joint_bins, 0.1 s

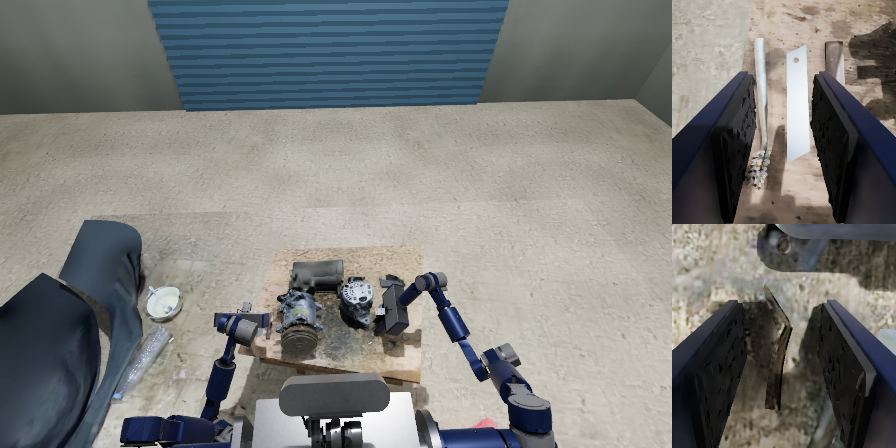R joints -52 75 64 -69 48 91 -68, 486 -179 19, 2 38 -92, 100 -5 -1, 30. L joints -100 -102 119 -118 18 102 -17, 499 272 99, 51 -4 -86, -8 -100 0, 23. Camera -119 6 1230, 68 -3 -73, -5 -100 0

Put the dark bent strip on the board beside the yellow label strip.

128 128 128 129 128 128 127 88 113 121 129 132 127 145 128 67
